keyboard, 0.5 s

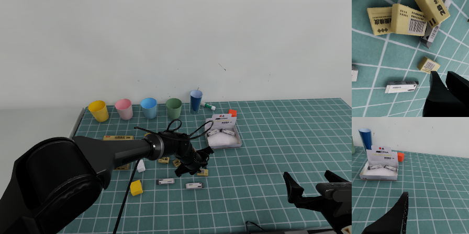R 363 426 164, 7 35 93, 99 -15 -2, 100. L 96 553 246, 45 89 11, 79 -45 40, 18. Camera 603, 1 75 66, 100 -1 0

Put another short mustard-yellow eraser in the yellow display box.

L> d3 k9 q15 j8 x1
